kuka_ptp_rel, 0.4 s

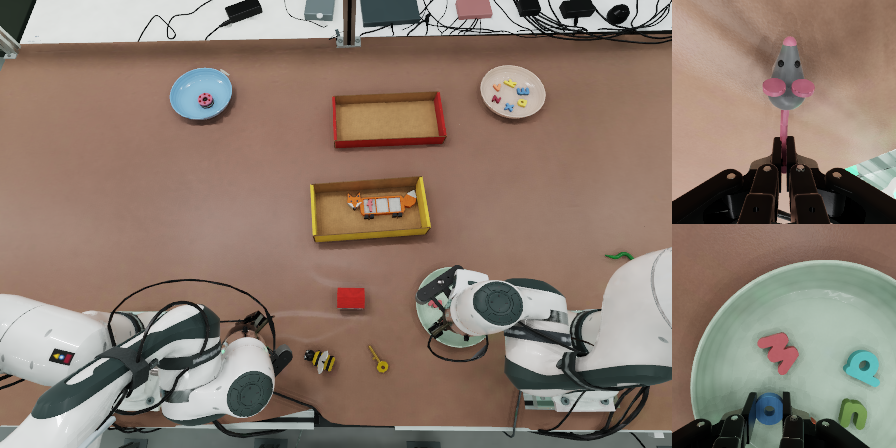R joints 108 0 -28 -172 -2 169 50, 44 -232 25, 0 -2 -100, 53 -85 2, 25. L joints -15 -30 -95 -165 -24 139 52, 34 282 46, 32 32 -89, -71 71 0, 6. Camera -12 26 938, 33 2 -94, -1 -100 -2

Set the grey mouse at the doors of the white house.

R: PTP_REL {A1 -7.33, A2 -18.41, A3 4.92, A4 1.14, A5 -7.25, A6 -19.17, A7 5.01}
R: GRIP(0.0)
L: PTP_REL {A1 -4.13, A2 -1.62, A3 9.70, A4 2.03, A5 -1.41, A6 -4.95, A7 -6.59}
L: GRIP(0.0)
